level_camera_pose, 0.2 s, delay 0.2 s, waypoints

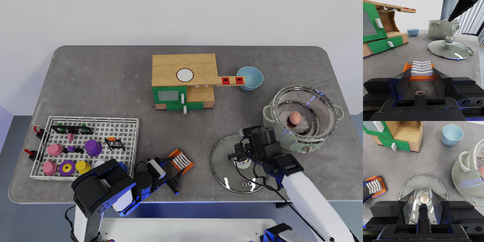R 225 779 304, -11 83 54, 97 -1 22, 37. L -8 886 271, 72 29 63, 66 0 -75, 54. Camera 915, 1 89 46, 100 -1 0
R556695326489583554597499522037 L498721318572529563566500425054

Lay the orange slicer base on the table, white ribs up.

R538696349492579561599497517036 L498723318573529562565500424066
